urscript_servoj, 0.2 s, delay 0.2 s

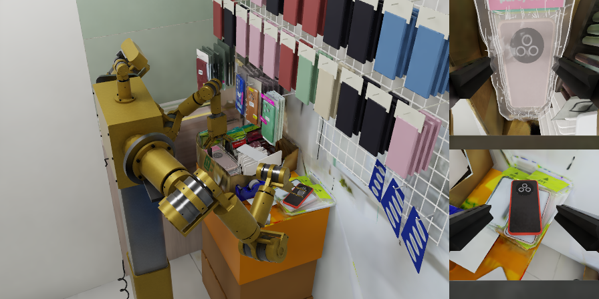R joints -63 74 67 -101 18 76 11, 573 -98 101, 60 37 -70, 53 -85 0, 90. L joints 47 91 -69 -93 -20 130 -143, 400 308 56, 2 -7 -100, 99 13 1, 82. Camera -265 -1390 1348, 31 76 -56, 93 -38 0
servoj([-1.0934, 1.2958, 1.1672, -1.7680, 0.3061, 1.3229, 0.1851]) # right
rq_move(3) # right
servoj([0.8190, 1.5812, -1.2073, -1.6305, -0.3542, 2.2746, -2.4988]) # left
rq_move(24) # left

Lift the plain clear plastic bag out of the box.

servoj([-1.1027, 1.2946, 1.1668, -1.7689, 0.3022, 1.3172, 0.1901]) # right
rq_move(1) # right
servoj([0.7335, 1.5798, -1.1696, -1.8456, -0.4780, 2.4356, -2.4509]) # left
rq_move(42) # left
